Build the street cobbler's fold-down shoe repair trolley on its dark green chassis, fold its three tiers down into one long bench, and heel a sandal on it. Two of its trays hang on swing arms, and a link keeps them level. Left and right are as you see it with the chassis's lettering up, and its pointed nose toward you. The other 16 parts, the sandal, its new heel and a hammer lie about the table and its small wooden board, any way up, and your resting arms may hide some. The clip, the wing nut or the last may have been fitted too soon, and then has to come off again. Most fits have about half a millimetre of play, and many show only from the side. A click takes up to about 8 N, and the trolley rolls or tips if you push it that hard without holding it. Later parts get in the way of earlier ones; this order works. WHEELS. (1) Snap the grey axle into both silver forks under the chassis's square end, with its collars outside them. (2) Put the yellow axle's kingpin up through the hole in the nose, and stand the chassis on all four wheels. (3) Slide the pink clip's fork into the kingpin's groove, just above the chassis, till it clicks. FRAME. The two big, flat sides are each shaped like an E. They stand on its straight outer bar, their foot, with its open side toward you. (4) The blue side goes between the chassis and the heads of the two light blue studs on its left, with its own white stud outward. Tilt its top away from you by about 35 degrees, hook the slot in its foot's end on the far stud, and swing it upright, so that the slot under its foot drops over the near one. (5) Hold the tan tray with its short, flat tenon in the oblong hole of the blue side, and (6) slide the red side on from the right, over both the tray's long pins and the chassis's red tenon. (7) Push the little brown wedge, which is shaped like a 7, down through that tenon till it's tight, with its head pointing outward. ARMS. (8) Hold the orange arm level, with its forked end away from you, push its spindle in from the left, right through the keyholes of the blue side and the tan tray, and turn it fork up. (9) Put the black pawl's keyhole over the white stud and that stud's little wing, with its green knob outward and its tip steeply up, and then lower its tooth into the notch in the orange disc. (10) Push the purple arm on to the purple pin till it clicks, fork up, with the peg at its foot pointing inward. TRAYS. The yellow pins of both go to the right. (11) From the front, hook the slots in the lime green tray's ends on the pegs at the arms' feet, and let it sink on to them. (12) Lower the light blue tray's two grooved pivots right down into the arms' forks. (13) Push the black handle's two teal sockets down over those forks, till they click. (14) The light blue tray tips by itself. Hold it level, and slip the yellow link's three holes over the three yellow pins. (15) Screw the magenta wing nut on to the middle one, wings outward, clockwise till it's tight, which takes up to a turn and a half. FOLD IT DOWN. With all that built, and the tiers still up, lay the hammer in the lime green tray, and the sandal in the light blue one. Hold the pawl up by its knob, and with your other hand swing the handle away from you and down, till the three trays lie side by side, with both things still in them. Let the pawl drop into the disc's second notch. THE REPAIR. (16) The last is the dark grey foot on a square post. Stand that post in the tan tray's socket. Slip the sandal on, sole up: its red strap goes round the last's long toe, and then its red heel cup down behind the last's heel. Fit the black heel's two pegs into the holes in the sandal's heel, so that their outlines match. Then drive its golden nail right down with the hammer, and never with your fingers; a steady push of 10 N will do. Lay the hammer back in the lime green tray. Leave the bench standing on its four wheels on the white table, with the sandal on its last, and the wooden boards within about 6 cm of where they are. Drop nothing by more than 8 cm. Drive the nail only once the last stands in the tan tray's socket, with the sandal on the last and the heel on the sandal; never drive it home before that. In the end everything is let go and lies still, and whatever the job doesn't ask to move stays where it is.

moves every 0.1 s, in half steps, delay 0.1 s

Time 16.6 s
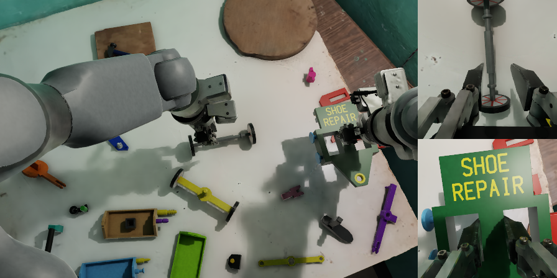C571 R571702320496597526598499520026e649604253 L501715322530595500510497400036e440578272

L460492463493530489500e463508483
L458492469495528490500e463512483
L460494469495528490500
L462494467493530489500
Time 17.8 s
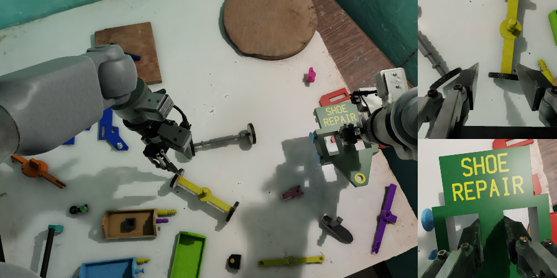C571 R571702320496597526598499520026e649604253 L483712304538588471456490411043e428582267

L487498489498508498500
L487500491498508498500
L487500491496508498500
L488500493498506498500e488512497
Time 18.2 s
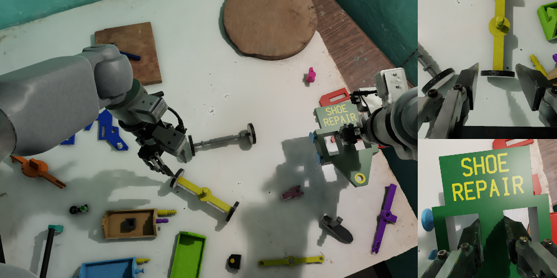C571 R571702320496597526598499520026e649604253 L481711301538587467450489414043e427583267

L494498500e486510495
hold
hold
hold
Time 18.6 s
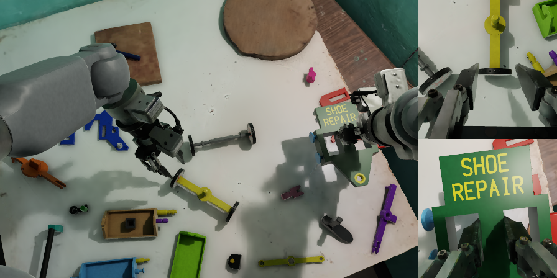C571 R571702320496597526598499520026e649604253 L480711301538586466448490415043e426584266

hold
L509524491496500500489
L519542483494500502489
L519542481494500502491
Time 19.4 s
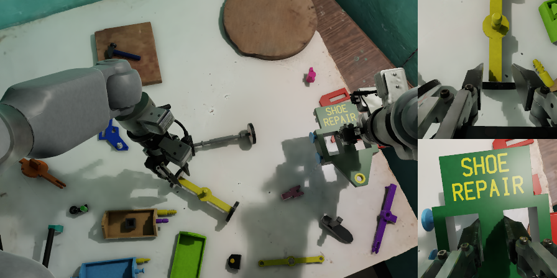C571 R571702320496597526598499520026e649604253 L483721297538585464449487415033e429589271

L508512495
L506512494
L509512493
L507510492
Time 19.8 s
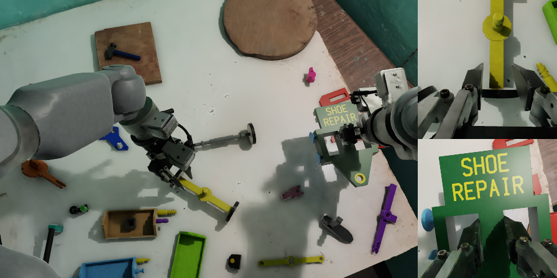C571 R571702320496597526598499520026e649604253 L485723296538585464448487415033e429590272

L506510494
L506512494
L506508496
L504504498498500500468
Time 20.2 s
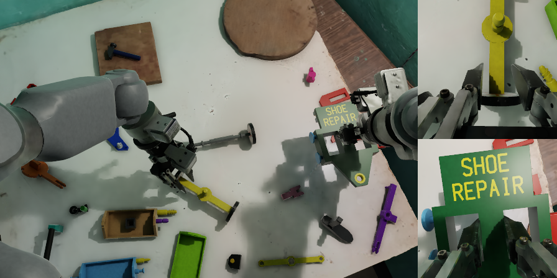C571 R571702320496597526598499520026e649604253 L485725295538585464448487415033e430591272

L504500500500500500468
L502500502500500500477
L502500500500500500485
L502500500500500500485
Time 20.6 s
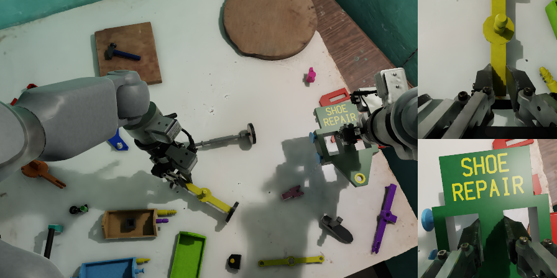C571 R571702320496597526598499520026e649604253 L486726295537585463448486415016e430592273

L502500500500500500485
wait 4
L500490500
L500480500
L504462496502492500490
Re494478504 L510452495502486500490
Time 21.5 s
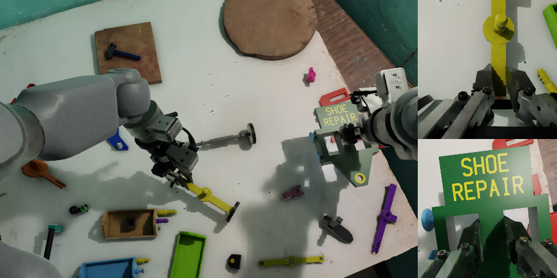C571 R571702320496597526598499520026e649604253 L486724295537585463448486416016e430591272

Re492472503 L521468485504476498490
L527488480508468499490
L526498468506466498490
L530496468504466498490
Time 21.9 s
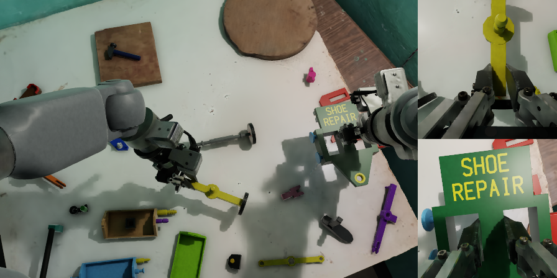C571 R571701320496597526598499520026e648601253 L490719293544587476468490406016e424585264

Re490474503 L530496472504466498490
Re490468503 L530498472506468498490e457506459
L532498470506468496490e457512459
L536494468506466496490
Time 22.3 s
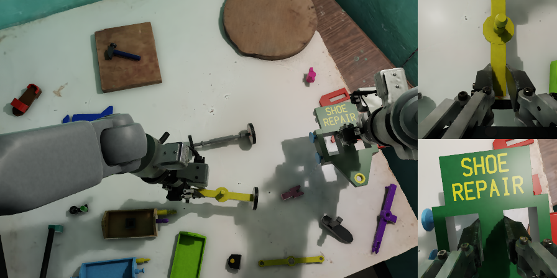C571 R571702320495597526598499520026e647598253 L495719290547588490490494401016e417584258

L534496470506466498490
Re490474503 L534500468504468496490
R471504490e475474518 L524516476502480496490
R447506480 L515530483500492498490
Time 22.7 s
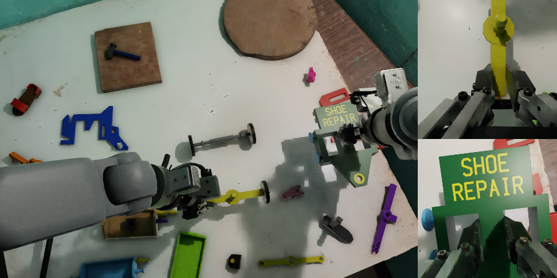C571 R570702320495597526598499519026e645596254 L502720286549587508517500401016e411587252

R436510474 L507532492
R434512473 L504522498
R432512475 L502516502e498518504
R434512475 L502512504e496516502
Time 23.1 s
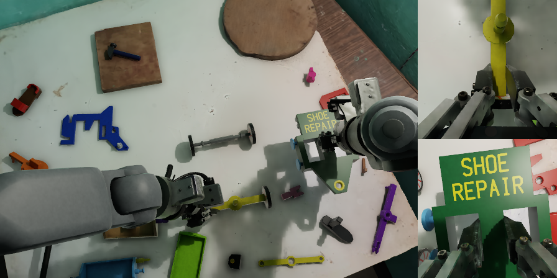C571 R561703316496596526598499519026e639595259 L503725284549587509519499402016e411591255

R436512476e468530534 L500506504
R500500500 L500500500
R500500500500500500490
R508500507
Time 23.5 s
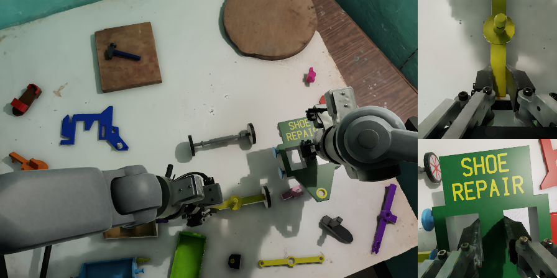C571 R552704313496597526598499520026e635598264 L503726284549587509519500402016e411592255

R486502495
R496502498
hold
Re496488502
R471506488
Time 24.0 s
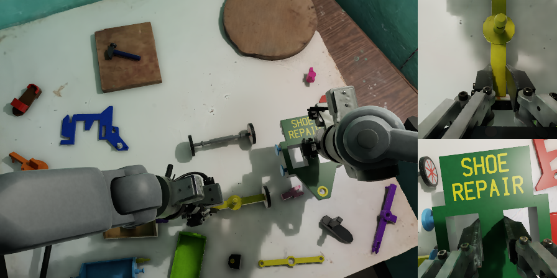C571 R552704313497596526598498519026e634599265 L503726284549587509519500402016e411592255

R451506481e472524524
R442508476e474540526
R459508481
R467506486498498504490
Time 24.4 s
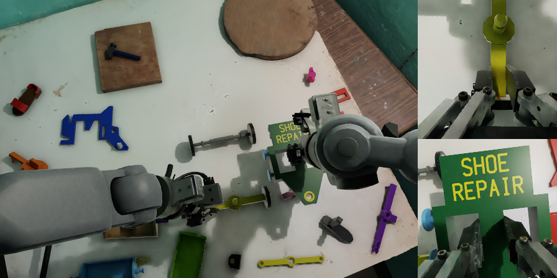C571 R544705310497596527598497519026e630602269 L503726284549587509519500402016e411592255

R471506488
R469504488e487530511
R475504490e491534509
R476504492
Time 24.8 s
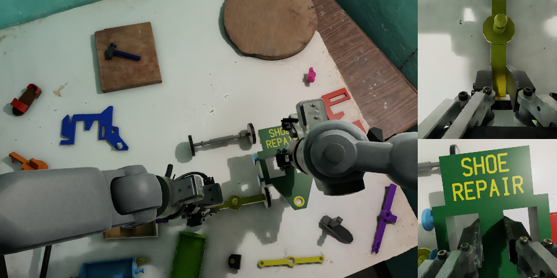C571 R540706308497597526598498519026e627605271 L503726284549587509519500402016e411592255

R480504495
R484502497
R484502495e496518504
R484502493e496520504
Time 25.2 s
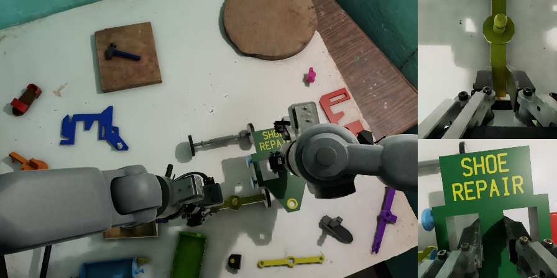C571 R536707307496597526598498519026e625608272 L503726284549587509519500402016e411592255

R486504495
R492502497
hold
hold
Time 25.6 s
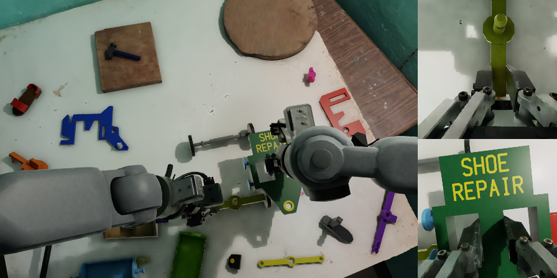C571 R534707306496597526598499519026e623611273 L503726284549587509519500402016e411592255

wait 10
R471506508 L506502500
R443514516 L510504499
R445514512 L510502499
R447514512498498502490e457534519 L512504501e505506508
R443514516e453542519 L508502499
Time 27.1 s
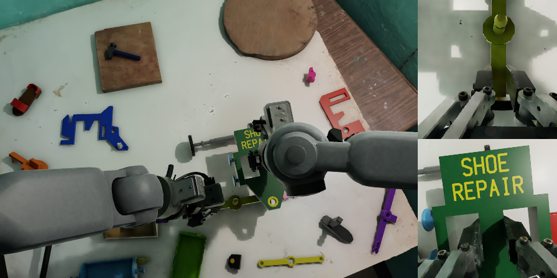C571 R525709309496596526598499520026e616612277 L503726284549587510520500402016e411592255

R500500500500500500490 L500500500500500500490
R500500500 L500500500
R500502504
R486502501
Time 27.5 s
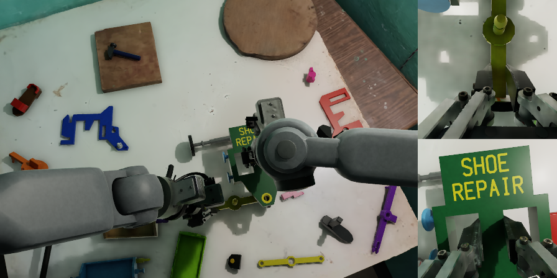C571 R522710311496596526598498520026e613616278 L503726284549587510520500402016e411592255

hold
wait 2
R478506500498500502490 L500496500
R460510505496500502490 L500494500
R456510505 L500494500
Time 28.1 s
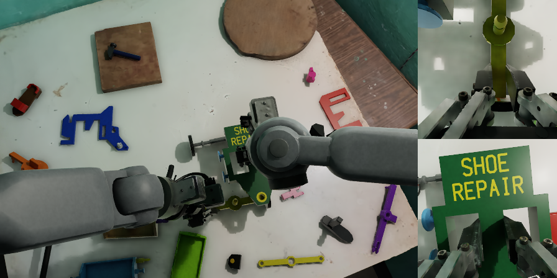C571 R520710311496596526598499520026e611617279 L503726284549587509520500402016e411592255

R464510502e469526508 L504496500
R470510498e478530504 L504498500
R472510494 L506498500
R480506497 L504498500
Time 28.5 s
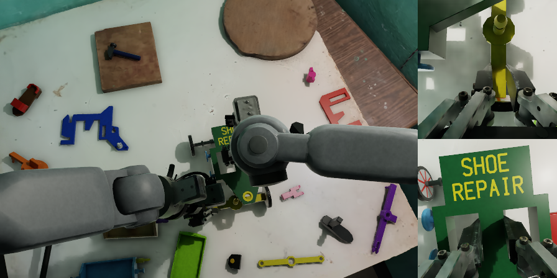C571 R512713312496597525598499520026e605621280 L504725284549587510520500402016e411591255

R488504497
R488504497 L502500500
R484506497
R484508497 L500502500
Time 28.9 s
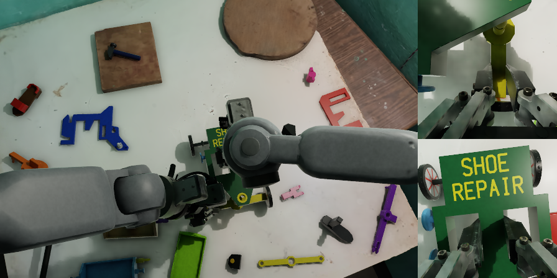C571 R510714311495597525598500520026e602622281 L504725284549587509520500402016e412591256

R486508497e490518501
R492504497e494516500
R496502496
hold
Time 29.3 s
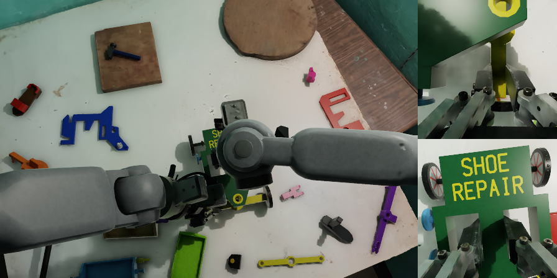C571 R508715311496597525598499520026e600624281 L504726284549587509520499402016e412591256

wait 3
R498504498
R498508498
R500512498
R500514498
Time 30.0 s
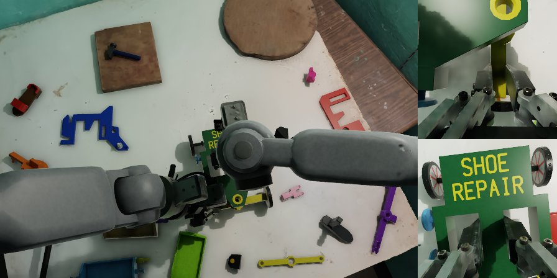C571 R508716311495597525598500520026e600625281 L504726284549587509520500402016e412592256

R500514500
R500512500
R500510500
R500510500
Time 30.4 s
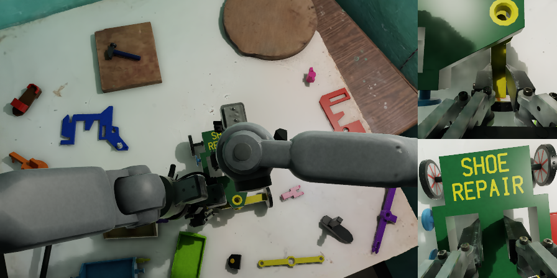C571 R508717311495597525598500520026e600626281 L504726284549587509520500402016e412592256

R500510500
R502510498
R502510498
R500510500
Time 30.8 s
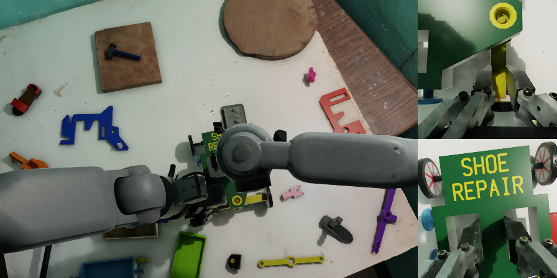C571 R508719311495597525598500520026e600627281 L504726284549587509520500402016e412592256

R500512500 L500500500500500500514
R500512498e500514498 L502500500500500500508
R500512498e502514498 L502500500500500500506
R500510498
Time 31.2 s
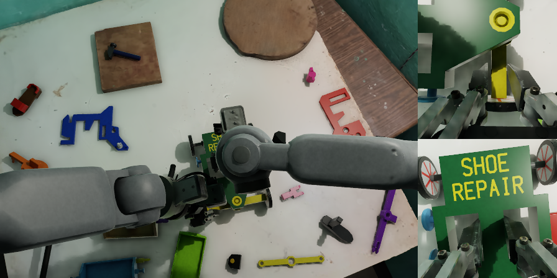C571 R508721311495597525598499520026e600628281 L504726284549587510520500402023e412592256

R500508500
R500508500
R500510500
R500512498
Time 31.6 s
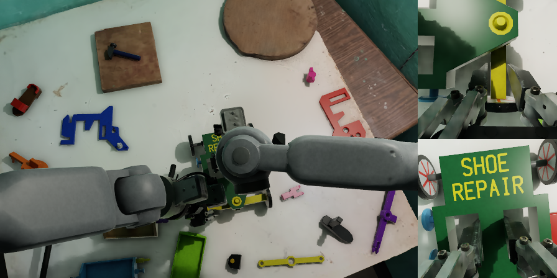C571 R508722311495597525598499520026e600629281 L505726284549587509520500402023e412592256

R500512496
R500514494
R500514496
R500516494
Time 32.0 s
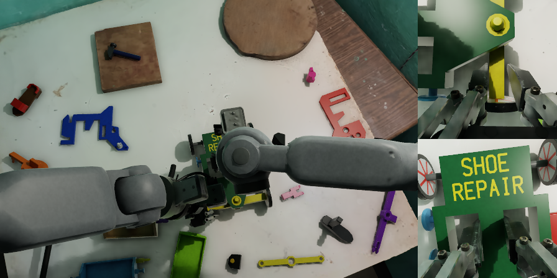C571 R508723311495597525598500520026e600630281 L505726284549587509520500402023e412592256

R500510496
R500506498
R500506498
R500506498
R500504498
R500504498
R500504498
R500504498
R500504498
R500504498
R500504496
R500504496
R500504496
R498502496 L498498502500500498477
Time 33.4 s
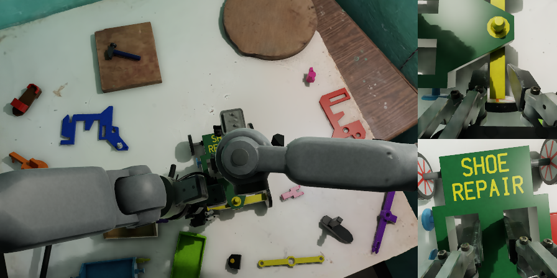C571 R508724311495597525598499520026e599631280 L505726284549587509520500402023e412592256

R498500496 L496498502500500498477
R498500498498500502515 L496500502500498498485
R498500498498500502515 L496500502500500500485
R498500498498500500513 L498500502500500500485
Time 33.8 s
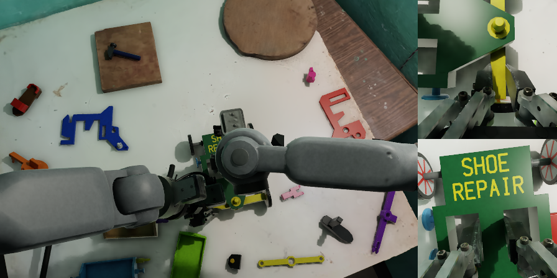C571 R507724311495597525598500520031e599631280 L504726284550586509520499402016e411592255

R502500498500500498505 L498500502
hold
hold
hold
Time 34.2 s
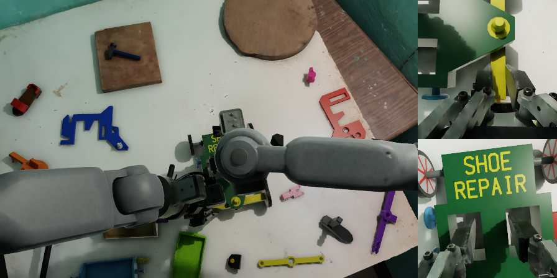C571 R507724311495597525598500520039e599631281 L504726284550586509520499402016e411592255

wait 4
R502486496
R502474494
R509440489500498502500
R517416483500494500500
R545410487500482498505
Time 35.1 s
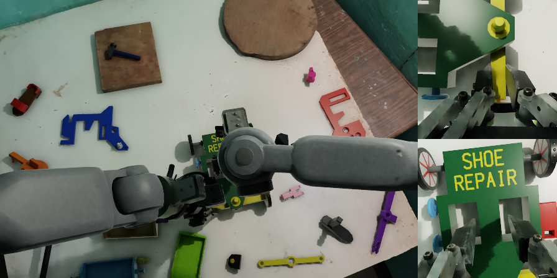C571 R509717308496597524598499521039e603627280 L504726284550586509520499402016e411592255

R569416489498472498505
R587420494498472496500
R585420492500470496500
R579424489500468496500e577412459
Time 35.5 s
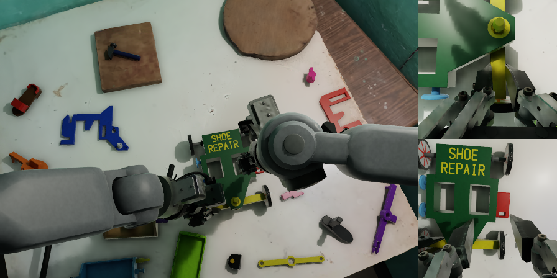C571 R523701305494598520592497539043e616614276 L504726284550586509520499402016e411592255

R577430489498468496500e558346450
R573446493499466492500
R572458497501466488500
R584466500503462482500e366218380
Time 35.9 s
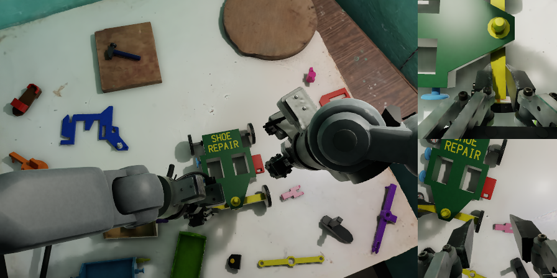C571 R532690300489598515580500560043e623585266 L504726284550586509520499402016e411592255

R596464501501460482500e386294384
R590468498501460482500e418366406
R575476495499464484500e456426437
R551490491497466488500
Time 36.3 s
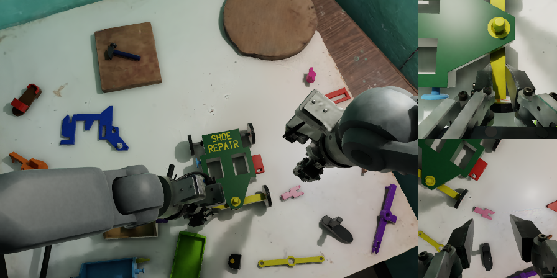C571 R545685299493599513559494580043e606551250 L504726284550586509520499402016e411592255

R535498488497466492500
R525502486496466494500
R521506483496466494500e477482486
R515512485494466494500e457478489
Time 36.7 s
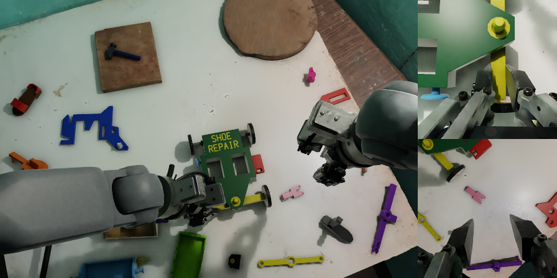C571 R551685296496599510535492593043e606548247 L504726284550586509520499402016e411592255

R521514487497464490500
R513518491497466492500
R507524488496466494500
R495540488494464494500
